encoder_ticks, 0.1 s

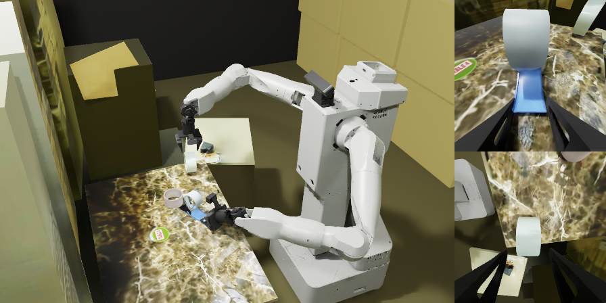R joints -100 -54 97 91 -10 -45 87, 633 -253 124, 3 7 -100, 99 -13 2, 73. L joints 44 49 -49 -96 47 33 31, 675 109 17, 42 -75 -51, -87 -49 1, 54. Torso joints -555. Base. Camera 1094 1441 1307, -30 -77 -56, -93 36 0
906,1437,3149,3088,1934,1538,3038,73,2553,2603,1494,957,2582,2427,2398,54,-555,0,0,2048

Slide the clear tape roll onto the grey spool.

918,1435,3149,3088,1932,1537,3027,66,2553,2603,1494,957,2582,2427,2398,48,-555,0,0,2048
